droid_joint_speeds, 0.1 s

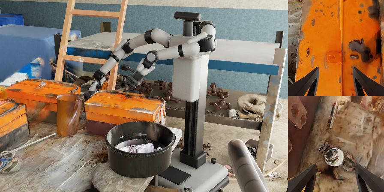R joints -25 69 -44 -77 44 9 -33, 449 -418 61, 47 33 -82, 56 -83 -2, 54. L joints -79 29 -79 -102 73 38 -7, 418 -96 284, 19 -56 -81, -95 -32 0, 50. Camera 1678 1152 887, -70 -63 -34, -67 75 0

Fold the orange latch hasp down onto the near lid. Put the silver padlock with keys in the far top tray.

[-0.05, -0.06, 0.04, 0.09, 0.04, 0.16, -0.15, 0.38, 0.01, -0.01, 0.00, 0.00, 0.00, 0.00, 0.00, 0.44]
